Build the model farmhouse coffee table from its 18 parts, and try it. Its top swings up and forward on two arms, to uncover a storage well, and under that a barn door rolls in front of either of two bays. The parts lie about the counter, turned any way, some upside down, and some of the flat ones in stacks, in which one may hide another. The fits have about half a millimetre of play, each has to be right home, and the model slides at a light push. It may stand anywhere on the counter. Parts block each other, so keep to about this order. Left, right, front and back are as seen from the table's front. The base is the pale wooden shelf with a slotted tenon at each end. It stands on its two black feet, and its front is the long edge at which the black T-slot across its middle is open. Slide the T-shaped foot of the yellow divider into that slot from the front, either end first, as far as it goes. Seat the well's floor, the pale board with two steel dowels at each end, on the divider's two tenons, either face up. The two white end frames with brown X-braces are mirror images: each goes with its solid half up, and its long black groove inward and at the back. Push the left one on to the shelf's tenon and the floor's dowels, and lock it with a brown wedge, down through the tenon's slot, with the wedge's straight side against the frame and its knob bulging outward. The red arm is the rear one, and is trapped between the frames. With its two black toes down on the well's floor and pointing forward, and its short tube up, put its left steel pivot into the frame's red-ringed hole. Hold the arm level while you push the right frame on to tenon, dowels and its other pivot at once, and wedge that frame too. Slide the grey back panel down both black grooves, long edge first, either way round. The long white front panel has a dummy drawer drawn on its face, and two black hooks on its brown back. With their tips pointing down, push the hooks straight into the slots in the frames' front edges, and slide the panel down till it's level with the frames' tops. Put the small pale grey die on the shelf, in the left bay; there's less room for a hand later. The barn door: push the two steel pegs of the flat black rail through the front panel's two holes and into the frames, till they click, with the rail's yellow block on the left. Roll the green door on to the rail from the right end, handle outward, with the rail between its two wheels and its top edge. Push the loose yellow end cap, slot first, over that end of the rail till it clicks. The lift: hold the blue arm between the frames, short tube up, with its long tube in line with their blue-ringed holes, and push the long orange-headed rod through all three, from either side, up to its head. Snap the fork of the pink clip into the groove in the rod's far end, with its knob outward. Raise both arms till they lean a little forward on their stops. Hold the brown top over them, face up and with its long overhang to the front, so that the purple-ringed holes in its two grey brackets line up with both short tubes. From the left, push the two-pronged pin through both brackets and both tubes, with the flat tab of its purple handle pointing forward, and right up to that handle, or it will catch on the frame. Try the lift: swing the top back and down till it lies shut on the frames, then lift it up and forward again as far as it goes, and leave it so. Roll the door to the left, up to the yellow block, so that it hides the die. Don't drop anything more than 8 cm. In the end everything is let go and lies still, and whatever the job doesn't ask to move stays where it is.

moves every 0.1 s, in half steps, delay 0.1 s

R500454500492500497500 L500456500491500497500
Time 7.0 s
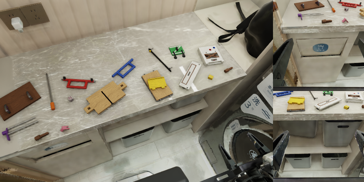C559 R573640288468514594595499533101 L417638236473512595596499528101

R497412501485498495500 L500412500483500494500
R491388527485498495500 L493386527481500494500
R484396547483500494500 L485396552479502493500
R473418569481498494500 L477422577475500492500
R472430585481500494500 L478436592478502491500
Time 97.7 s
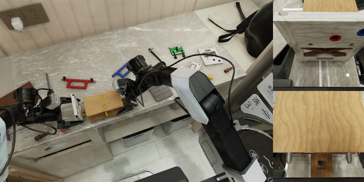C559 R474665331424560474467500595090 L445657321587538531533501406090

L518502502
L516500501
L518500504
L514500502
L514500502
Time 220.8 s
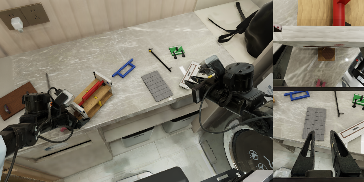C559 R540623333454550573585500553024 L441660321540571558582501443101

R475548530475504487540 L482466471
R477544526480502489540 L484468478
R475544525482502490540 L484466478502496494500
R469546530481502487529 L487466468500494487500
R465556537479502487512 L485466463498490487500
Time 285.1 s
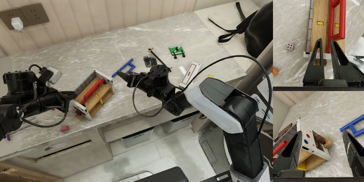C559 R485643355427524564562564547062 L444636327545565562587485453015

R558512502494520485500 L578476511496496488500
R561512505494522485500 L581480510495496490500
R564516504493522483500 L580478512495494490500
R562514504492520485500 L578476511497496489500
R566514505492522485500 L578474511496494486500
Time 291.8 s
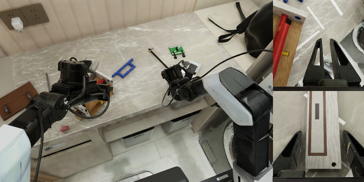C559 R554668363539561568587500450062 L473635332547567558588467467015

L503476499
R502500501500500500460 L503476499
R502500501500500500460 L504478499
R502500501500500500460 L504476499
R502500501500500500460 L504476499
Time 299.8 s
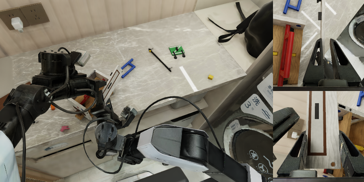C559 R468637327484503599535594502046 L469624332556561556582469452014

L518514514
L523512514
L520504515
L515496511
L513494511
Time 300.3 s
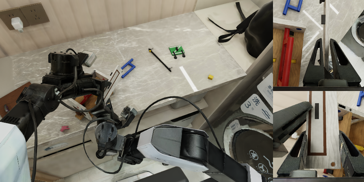C559 R468637327484503599535594502046 L472630335554563555583470452014

L514496509
L514498509
L515496507
L513492506
L509488503
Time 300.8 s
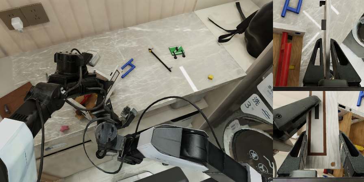C559 R468637327484503599535594502046 L474632337554563555583470452014

L506486502
L504486499503498497486
L504486499503498497486
L503488499
L503486499503500499495
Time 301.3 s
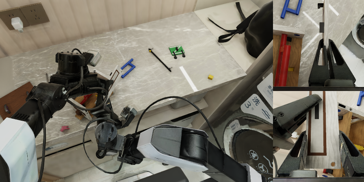C559 R468637327484503599535594503046 L475632338555563556583470452006

L503486499503500499495
L503486499
L503486499
L503486499
L503486499
L503486499
L503486499
L503486499
L504490499
L502494501
L503494499
L503494499
L503494499
L503494499
L503494499
L502494501
L503494499
L504494499
L503494499
R501500503500500500514 L503496499
R504500506499502502511 L503496499
R503500505499502502509 L503494499
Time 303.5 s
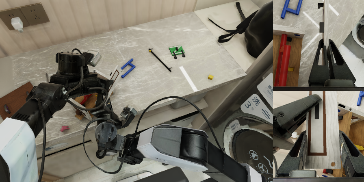C559 R468637327485503599535594502055 L475632338555563556583470453006

L502492501
L502494501
L502496501
R504500474
R507496446501498498500
R504496432500490494500
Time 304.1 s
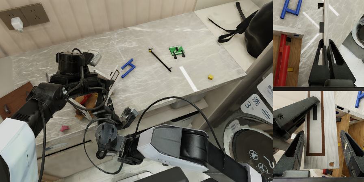C559 R469637323486503599535594502056 L475632338555562556583470452006

R502494437499484489500
R516498465499480479500
R525502483499476472500
R535506497498476468500
R542508506498476468500
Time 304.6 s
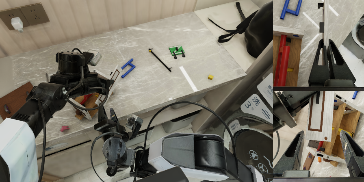C559 R472637314469509595550586509056 L475631338555562556583470452006

R550508514498476468500 L501520484500504513495
R553508518497476470500 L502540467501508528495
R556510521497478470500 L508550456498510531495
R552510521497480472500 L509546459497510528495
R537506516498486480500 L505530472500506519495
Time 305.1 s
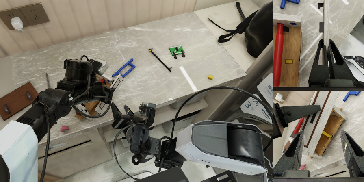C559 R483639318453521585568570521056 L476640331544572553584487448006

R532504511499488483500 L497522484500506519495
R529508507498484480500 L489518494499506521495
R531506508497486482500 L490516499498506518495
R523502508499492489500 L494510500500504513495
R511502504 L492510504500502506495
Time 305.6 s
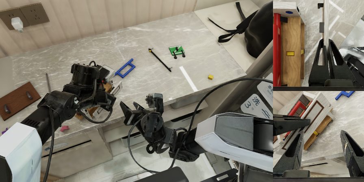C559 R490640320447529580574561528056 L474643329535578552583499445006

R504502499 L490506505
L485502508
L482504509
L479504512
L482504509
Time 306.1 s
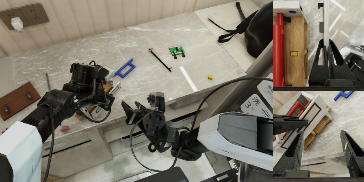C559 R490640320447529580575560528056 L472643330535578552583500444006

L487504506
L492502504
L495502503
L496502501
L496504501
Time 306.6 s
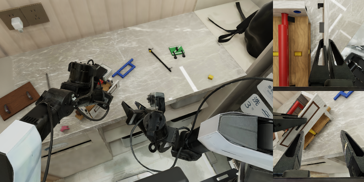C559 R490640320447529579575560528056 L471643331535578552583500444006

L496504501
L496504501
L496502501
L496502501
L496502501
L496502501
L496502501
L496502501
L491506503
L485508506497500501495
L485508506
L487506508497498501495
L487506508
L489504507499500502495
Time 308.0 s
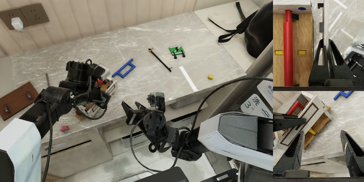C559 R490640320447529579575560528056 L469644332534579551583500444006

L492504504
hold
hold
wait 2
L497498503
L494498506
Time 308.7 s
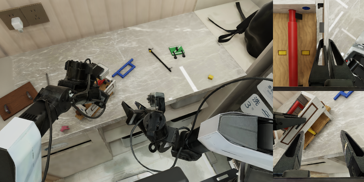C559 R490640320447529579575560528056 L468645333534579550583500444006

L491498508
L489500507
L492502504
L497500503
hold
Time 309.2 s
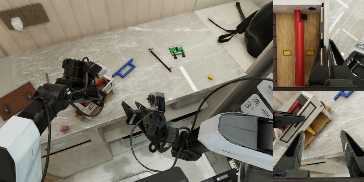C559 R490640320447529579575560528056 L466645334534579551583500444006

hold
hold
hold
L497502503
L492502504500498500495
L495506503
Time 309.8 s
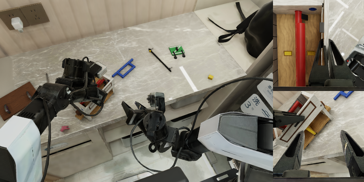C559 R490640320447529579575560528056 L466645334534579550583500444006

L497508501
L497510501
L498510499
L498506499
L498504499
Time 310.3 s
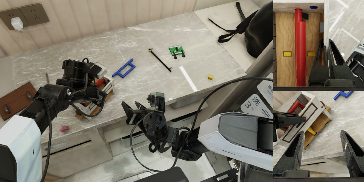C559 R490640320447529579575560528056 L466646335534579551583500444006

hold
hold
hold
L502496501502500501514
R499500502 L506492500502502501509
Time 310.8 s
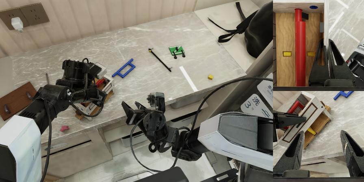C559 R490640320447529579575560528056 L465646335533579551583501445008

L506492500501502498505
L506494500
L504496499
L505498497
R508508515491488503474 L494480485
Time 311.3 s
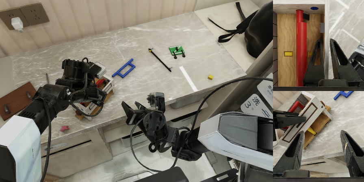C559 R490640320447529579575560528056 L465646335534579551583501444014

R515514530481474506474 L483462473
R527510547481476506486 L469444467
R527508547483476507500 L462434469
R517506531490486505500 L473456479
R517504531492490504500 L468464483503504499519
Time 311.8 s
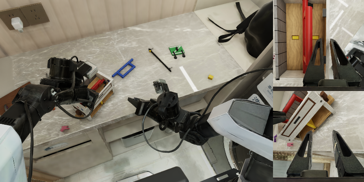C559 R494644328429536560564568535031 L459636328534579551583500445014

R511508525488482504500 L455460483503508497519
R518510535486484504500 L439458482503504497510
R516510535488484504500 L432462488505504497500
R516512535488482504500 L430474490505506497500
R517512533486482504500 L427484493505504497500
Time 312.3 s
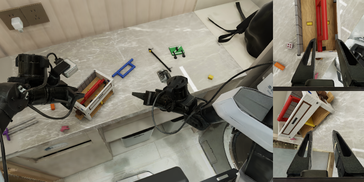C559 R496645333417538541554575539031 L445629325539577551579500439033

R516512535486484504500 L429504498503504497500
R514508534488484504500 L434522503501506496500
R514510534488482504500 L432534507501506496500
R509506524492490504500 L458528505
R511508525491492503500 L467536510499502497500
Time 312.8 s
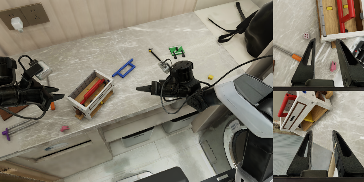C559 R499647340411538524545581538031 L429633325542575550577500436033

R511508523488484504500 L469546517501508496500
R514510534488482504500 L458556520501506496500
R509508524493492502500 L465570522501506496500
R504504514 L482568523501506496500
L491562520501506496500
